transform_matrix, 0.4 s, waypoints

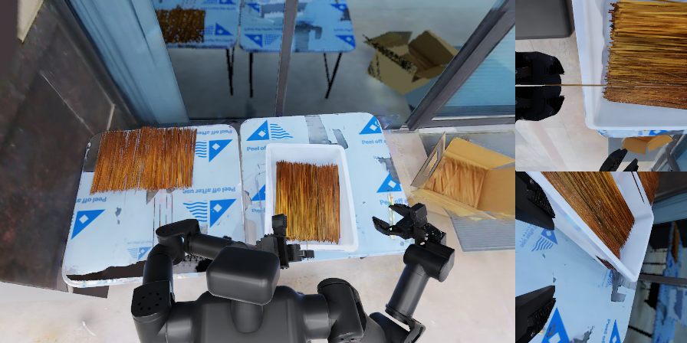R 377 -544 181, 70 40 -59, 49 -87 1, 82. L 204 -217 210, 9 -60 -80, -5 -80 60, 2. Camera -2 -14 1288, 47 -3 -88, -5 -100 1
right matrix: 0.510 0.493 0.705 0.377 0.296 -0.870 0.395 -0.544 0.808 0.007 -0.589 0.181; gripper: 0.082
left matrix: 0.995 -0.045 0.087 0.204 0.016 -0.800 -0.600 -0.217 0.097 0.598 -0.796 0.210; gripper: 0.002

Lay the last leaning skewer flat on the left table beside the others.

left matrix: 0.995 -0.018 0.096 0.209 0.032 -0.866 -0.499 -0.077 0.092 0.499 -0.862 0.188; gripper: 0.000
